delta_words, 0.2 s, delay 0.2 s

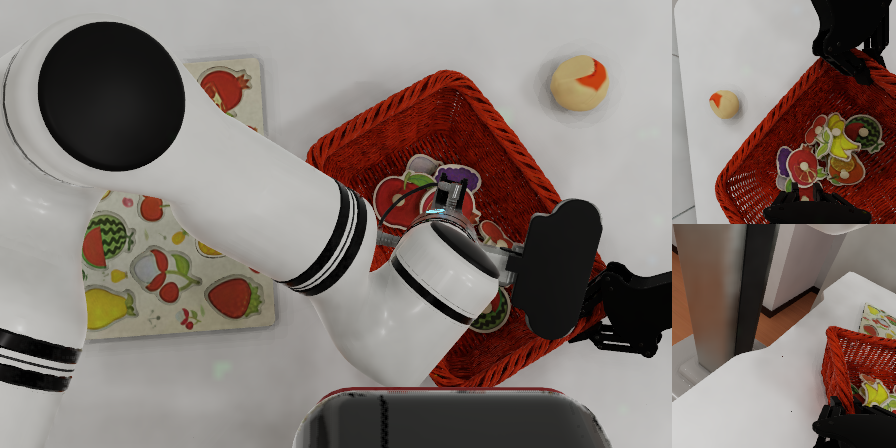R 214 771 34, -72 67 -19, -50 -31 81, 14. L 87 756 137, 9 93 35, -25 36 -90, 21. Camera 851, -2 99 17, 100 2 0

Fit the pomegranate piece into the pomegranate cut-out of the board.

R right 0 tipaway 0 close 4 L right 12 down 9 near 4 tipaway 1 cw 3 tipleft 1 close 1
